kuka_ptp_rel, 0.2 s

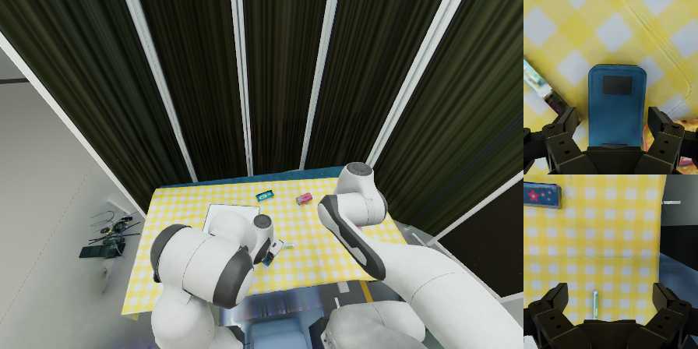R joints 0 -39 1 -152 -1 113 46, 337 -246 301, 0 -2 -100, -100 -1 0, 85. L joints -29 9 -2 -155 1 164 55, 347 43 31, 1 0 -100, -75 66 0, 71. Camera -47 64 1071, 66 -4 -75, -8 -100 -2

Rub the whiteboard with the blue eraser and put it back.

L: PTP_REL {A1 0.03, A2 -6.08, A3 -0.16, A4 -0.24, A5 -0.59, A6 -5.94, A7 0.42}
L: GRIP(70.4)
